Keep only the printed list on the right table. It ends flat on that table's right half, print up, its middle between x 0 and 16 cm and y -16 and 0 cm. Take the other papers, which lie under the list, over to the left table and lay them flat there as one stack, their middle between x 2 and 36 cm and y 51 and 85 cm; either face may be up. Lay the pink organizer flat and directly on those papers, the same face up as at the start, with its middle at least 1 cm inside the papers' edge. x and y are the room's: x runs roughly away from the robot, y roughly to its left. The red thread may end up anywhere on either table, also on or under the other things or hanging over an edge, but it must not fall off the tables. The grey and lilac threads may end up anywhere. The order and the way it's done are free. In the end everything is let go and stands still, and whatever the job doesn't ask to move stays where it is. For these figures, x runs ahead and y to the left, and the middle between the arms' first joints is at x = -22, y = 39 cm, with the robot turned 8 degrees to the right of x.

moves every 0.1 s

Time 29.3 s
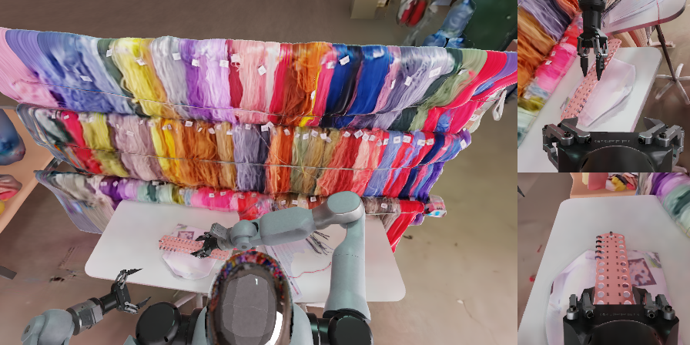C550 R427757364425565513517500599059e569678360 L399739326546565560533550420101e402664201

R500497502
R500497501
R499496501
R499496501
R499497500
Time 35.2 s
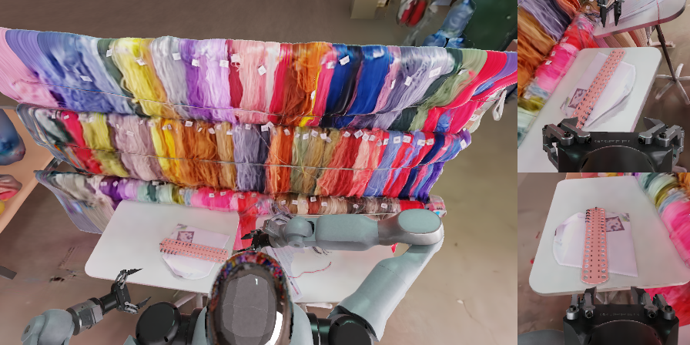C550 R479751364429569515520500598052e613664331 L399739326546565560533550420101e402664201

R566494503500504500492
R566498502499507502493
R567501505500511503500
R566504503499514505500
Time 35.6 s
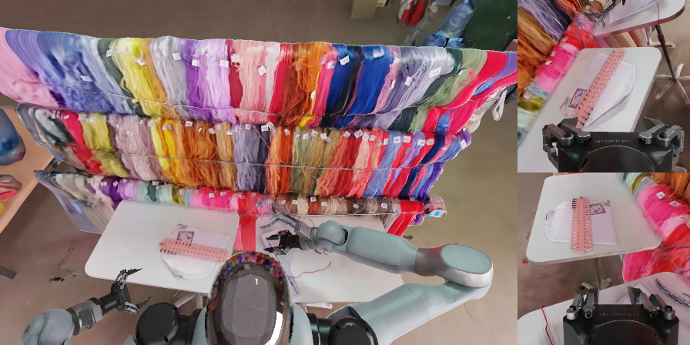C550 R506751365430568522530501595045e630668303 L399739326546565560533550420101e402664201

R564505503499515507500
R565506503500516507500
R566507504500516507500
R562508503498518505500
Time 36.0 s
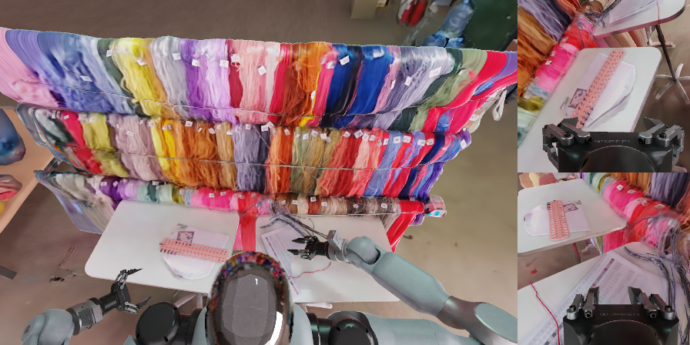C550 R531754366430562536549505587045e636680270 L399739326546565560533550420101e402664201

R559510502496520502500
R549512495493522499500
R543512492491525497500
R535512488489525496500
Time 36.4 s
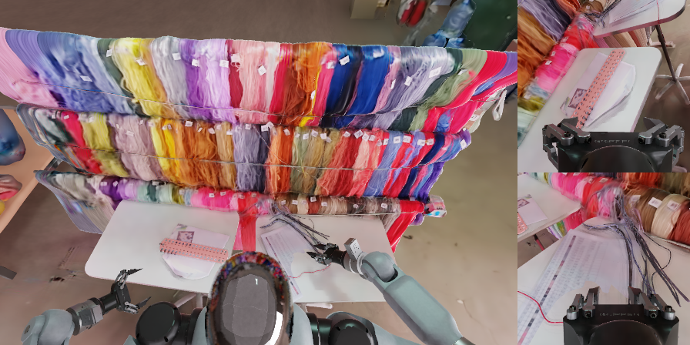C550 R552760364447569549575512565045e632689248 L399739326546565560533550420101e402664201

R531512488489523496500e491500475
R521508491493516497500e496491488
R515507493495510497500
R507503496497505499500
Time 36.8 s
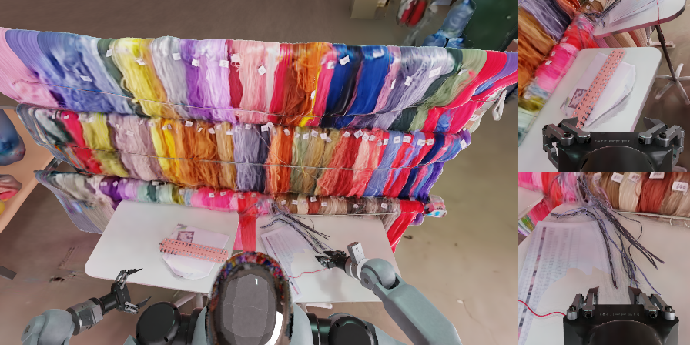C550 R560763361461576552588514546045e630689242 L399739326546565560533550420101e402664201

R502500499
hold
hold
R502502498
R503504496
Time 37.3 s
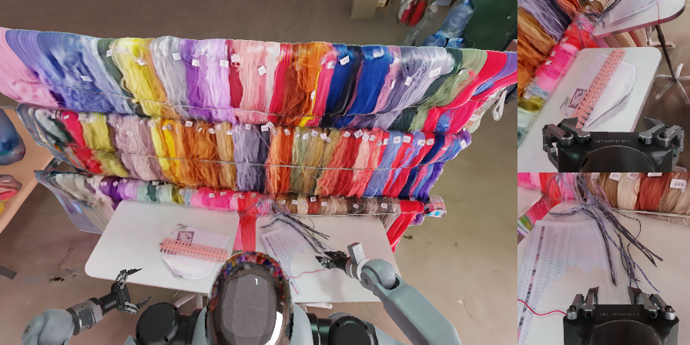C550 R561764360461576552588514546045e630688241 L399739326546565560533550420101e402664201

R503507495
R502510494e501485500
R502509495e503482504
R502508497
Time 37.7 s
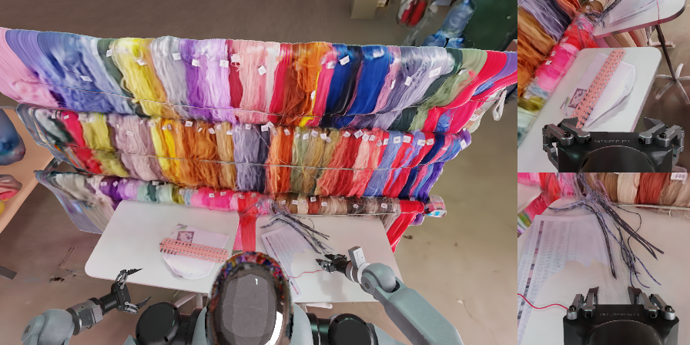C550 R561767358461576552588514546045e630685241 L399739326546565560533550420101e402664201

R501504499500500500494
R501502500500500500494
R501502500500500500481
R501503500500500500484
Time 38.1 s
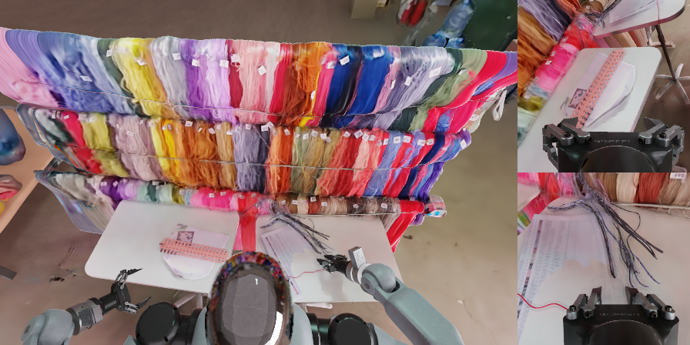C550 R561767359461576552588514546032e630684241 L399739326546565560533550420101e402664201

R500503499500500500473e502494504
R500503499499500500481e502494504
R500503498499500500480
R500502500500500500490
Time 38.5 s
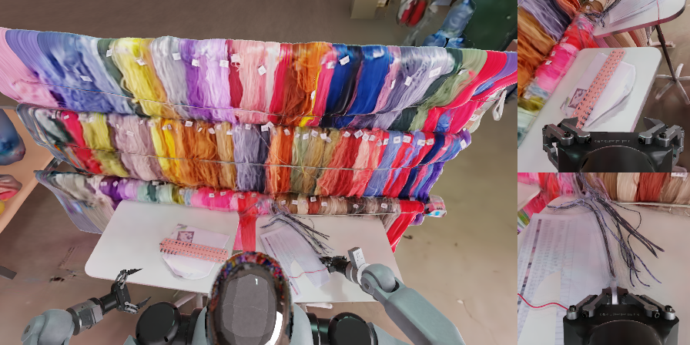C550 R561768358461576552588514546009e631683242 L399739326546565560533550420101e402664201

R501501500500500500492
R501501499500500499492
R501501499500500499492
hold
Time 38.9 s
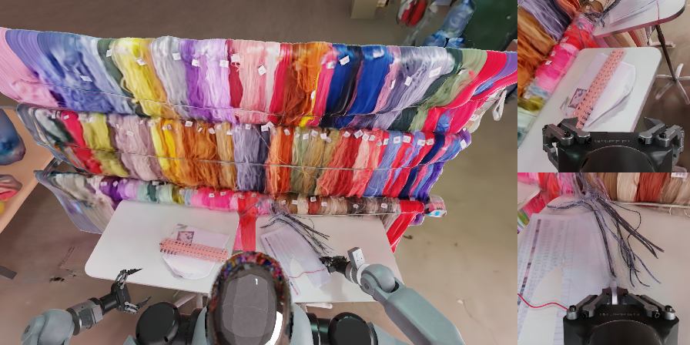C550 R561768358461576552588513546009e631683242 L399739326546565560533550420101e402664201

hold
hold
R504500499
R507500499
R520499500500502500492
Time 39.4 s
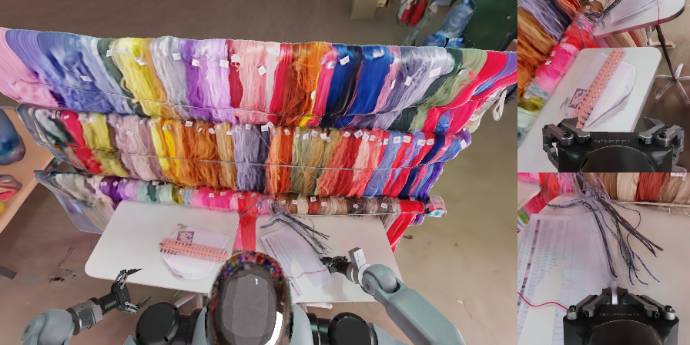C550 R563768358461576552588514546009e630682240 L399739326546565560533550420101e402664201

R531498500500504500492
R544498500500506500492
R550498499500507500492
R555499500501508499492
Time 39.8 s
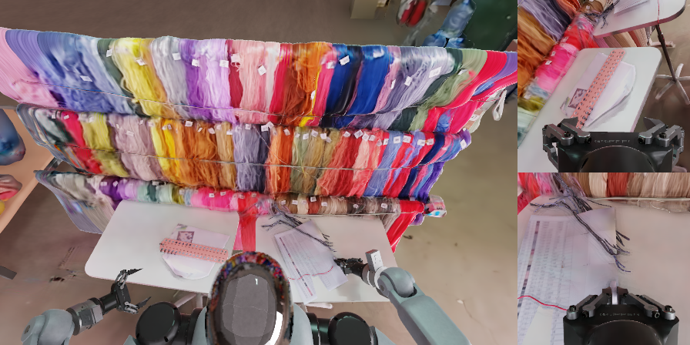C550 R579768357464576554591515540009e626682232 L399739326546565560533550420101e402664201

R555499499501507499492
R554499499501507500492
R556499500501508499492
R555499499500508499492
